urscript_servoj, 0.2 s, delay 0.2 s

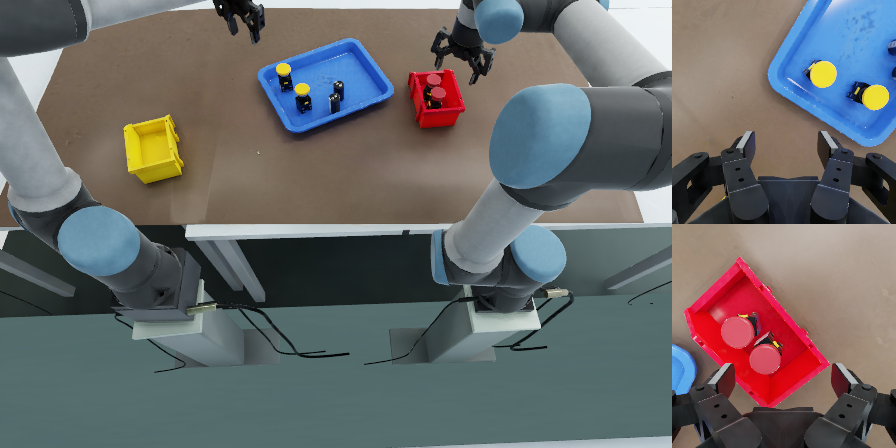R joints -184 -92 108 -106 -90 32, 470 -314 147, 1 0 -100, -58 -81 0, 85. L joints -214 -75 95 -110 -90 -1, 556 206 205, -1 0 -100, -53 -84 1, 56. Camera -297 -1 865, 44 -1 -90, -2 -100 0
servoj([-3.2082, -1.6129, 1.8783, -1.8441, -1.5703, 0.5569]) # right
rq_move(0) # right
servoj([-3.7279, -1.3047, 1.6565, -1.9208, -1.5752, -0.0232]) # left
rq_move(87) # left

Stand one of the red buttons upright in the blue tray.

servoj([-3.1524, -1.5552, 1.9095, -1.9255, -1.5710, 0.5891]) # right
